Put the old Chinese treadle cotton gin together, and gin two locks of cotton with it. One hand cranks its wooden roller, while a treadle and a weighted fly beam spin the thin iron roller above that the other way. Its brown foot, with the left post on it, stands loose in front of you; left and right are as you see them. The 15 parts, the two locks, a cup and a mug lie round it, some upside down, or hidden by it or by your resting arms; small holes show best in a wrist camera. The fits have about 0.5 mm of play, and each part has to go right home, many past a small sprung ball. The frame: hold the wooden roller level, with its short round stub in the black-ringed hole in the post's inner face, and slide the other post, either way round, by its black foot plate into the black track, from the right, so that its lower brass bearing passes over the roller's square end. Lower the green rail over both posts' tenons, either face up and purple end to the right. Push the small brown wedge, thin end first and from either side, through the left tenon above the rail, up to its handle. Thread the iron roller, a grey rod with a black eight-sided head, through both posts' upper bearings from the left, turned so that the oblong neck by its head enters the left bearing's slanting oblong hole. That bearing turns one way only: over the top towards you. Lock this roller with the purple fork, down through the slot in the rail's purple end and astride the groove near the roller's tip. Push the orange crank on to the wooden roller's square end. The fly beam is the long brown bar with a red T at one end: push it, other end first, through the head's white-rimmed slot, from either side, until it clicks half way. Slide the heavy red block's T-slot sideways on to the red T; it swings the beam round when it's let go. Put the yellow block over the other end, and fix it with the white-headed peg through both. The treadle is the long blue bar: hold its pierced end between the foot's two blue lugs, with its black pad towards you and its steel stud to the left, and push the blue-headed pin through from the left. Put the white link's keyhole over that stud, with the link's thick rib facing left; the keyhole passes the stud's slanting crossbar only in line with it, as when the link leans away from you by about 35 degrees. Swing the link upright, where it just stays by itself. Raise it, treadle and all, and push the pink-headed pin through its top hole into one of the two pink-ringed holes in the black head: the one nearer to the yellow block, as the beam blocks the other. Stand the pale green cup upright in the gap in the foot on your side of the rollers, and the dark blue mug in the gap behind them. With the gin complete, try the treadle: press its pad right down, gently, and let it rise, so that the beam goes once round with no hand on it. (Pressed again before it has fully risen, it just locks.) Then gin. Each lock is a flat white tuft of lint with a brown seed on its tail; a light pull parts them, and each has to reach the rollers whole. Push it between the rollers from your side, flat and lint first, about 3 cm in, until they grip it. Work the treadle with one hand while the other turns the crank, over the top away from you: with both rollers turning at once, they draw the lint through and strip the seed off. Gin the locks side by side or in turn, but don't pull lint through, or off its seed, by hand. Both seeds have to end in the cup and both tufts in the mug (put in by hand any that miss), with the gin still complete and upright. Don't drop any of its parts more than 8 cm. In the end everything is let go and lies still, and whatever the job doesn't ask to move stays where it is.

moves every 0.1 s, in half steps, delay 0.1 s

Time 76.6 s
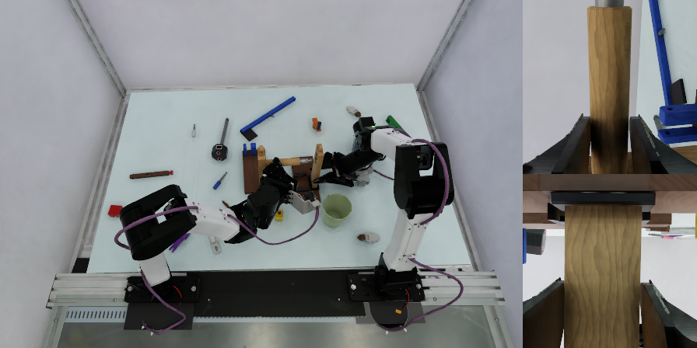C560 R534729381433574494508499400040 L510705381547516587500598482021

R487500506
R487502506
R487502506
R487502506
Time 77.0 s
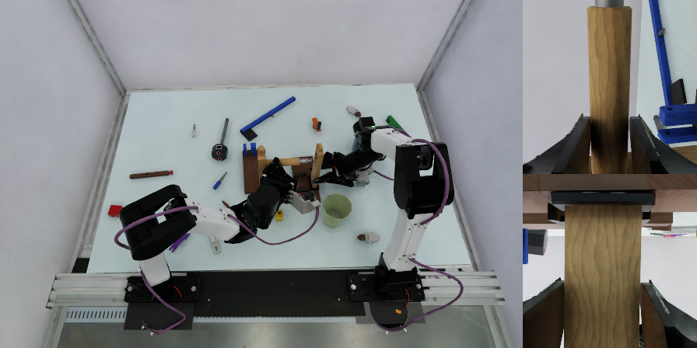C560 R534729381433574494507498400040 L510705381547516587500598482021

R491502508
R491502508
R491502508507498503490
R491502508507498503490
